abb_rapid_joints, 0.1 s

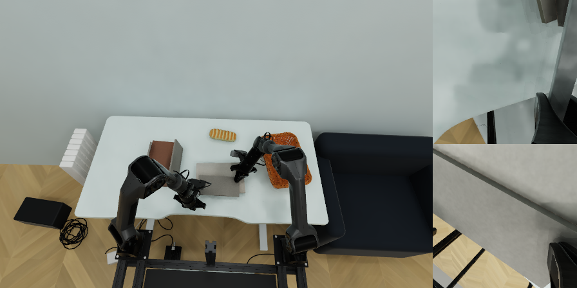R joints 14 137 -81 36 60 -29, 308 -103 59, -41 41 -82, 21 -83 -52, 0. L joints -45 118 -39 -16 13 -15, 170 96 47, -1 -11 -99, -29 -95 11, 14. Camera -159 -10 1138, 52 1 -85, 4 -100 1
T_ROB_R: MoveAbsJ [14.2,137.4,-81.2,36.0,60.4,-28.9], vmax, fine, tool0;
T_ROB_R: g_MoveTo 0.0;
T_ROB_L: MoveAbsJ [-45.4,117.9,-38.7,-15.7,12.8,-15.5], vmax, fine, tool0;
T_ROB_L: g_MoveTo 13.8;

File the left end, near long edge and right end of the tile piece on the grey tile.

T_ROB_R: MoveAbsJ [14.3,137.1,-80.5,35.9,58.6,-28.9], vmax, fine, tool0;
T_ROB_L: MoveAbsJ [-46.0,118.7,-37.8,-15.4,10.6,-15.7], vmax, fine, tool0;
T_ROB_L: g_MoveTo 7.2;
